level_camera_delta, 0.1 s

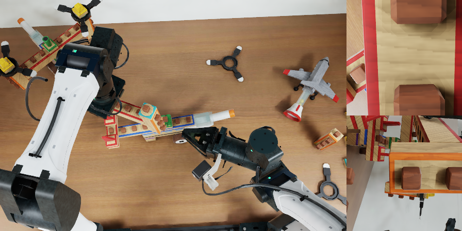R 33 680 215, -91 14 39, -14 -99 3, 20. L -172 679 299, -9 99 9, 40 -4 91, 32. Camera 893, -1 93 36, 100 1 0

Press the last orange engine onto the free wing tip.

R505497500500501500499 L500500500500500500468
